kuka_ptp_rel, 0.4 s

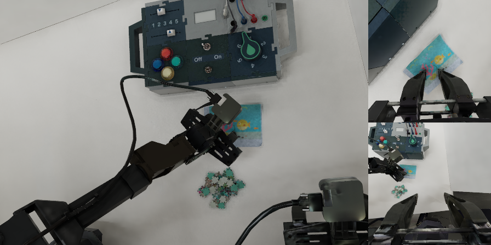R joints 14 -49 57 -6 51 9, 212 -258 247, 50 7 -86, 13 -99 -1, 68. L joints -46 33 16 3 20 -7, 334 -49 16, 24 -24 -94, -67 -74 2, 30. Camera 292 -200 859, 7 29 -95, 2 -96 -29

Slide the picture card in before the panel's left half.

L: PTP_REL {A1 2.49, A2 -1.39, A3 2.57, A4 -2.01, A5 -1.18, A6 4.10}
L: GRIP(29.8)
